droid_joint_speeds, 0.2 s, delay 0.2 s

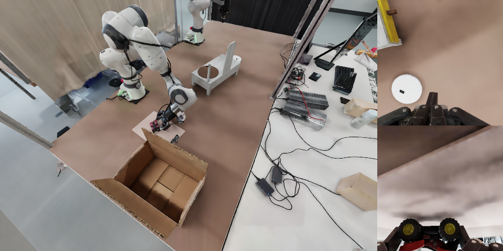R joints -26 33 22 -129 -57 104 -12, 345 -716 23, -50 -66 -57, 80 -60 -1, 80. L joints -21 -29 -8 -140 -4 111 93, 342 337 331, -1 0 -100, -88 48 1, 1. Camera 853 -1111 864, -31 50 -81, 86 51 -2

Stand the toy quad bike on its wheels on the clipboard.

[0.02, 0.02, -0.01, 0.01, 0.00, -0.01, 0.01, 0.55, 0.00, 0.00, 0.00, 0.00, 0.00, 0.00, 0.00, 0.99]
